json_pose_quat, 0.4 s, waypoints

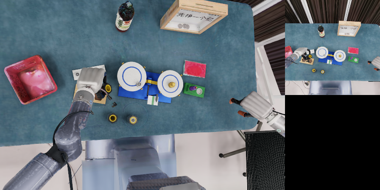R 324 -376 150, -18 18 -97, 72 70 0, 49, tips -15 90 130, -26 137 140, -29 76 89, -43 78 74, -58 79 61. L 412 202 132, -30 -53 -79, 95 -16 -26, 41, tips 7 91 125, 26 126 144, 23 80 76, 40 82 68, 57 81 60. Camera 350 246 894, 5 -25 -97, -3 -97 25
{"right": {"position": [0.324, -0.376, 0.150], "rotation": [0.120, -0.385, -0.914, -0.050], "gripper": 0.049, "thumb": [-0.015, 0.090, 0.130], "index": [-0.026, 0.137, 0.140], "middle": [-0.029, 0.076, 0.089], "ring": [-0.043, 0.078, 0.074], "little": [-0.058, 0.079, 0.061]}, "left": {"position": [0.412, 0.202, 0.132], "rotation": [0.100, 0.696, 0.640, -0.309], "gripper": 0.041, "thumb": [0.007, 0.091, 0.125], "index": [0.026, 0.126, 0.144], "middle": [0.023, 0.080, 0.076], "ring": [0.040, 0.082, 0.068], "little": [0.057, 0.081, 0.060]}}

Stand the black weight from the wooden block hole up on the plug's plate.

{"right": {"rotation": [0.120, -0.384, -0.914, -0.050], "gripper": 0.053, "thumb": [-0.015, 0.090, 0.129]}, "left": {"position": [0.457, 0.133, 0.158], "rotation": [0.277, 0.667, 0.544, -0.428], "gripper": 0.000}}
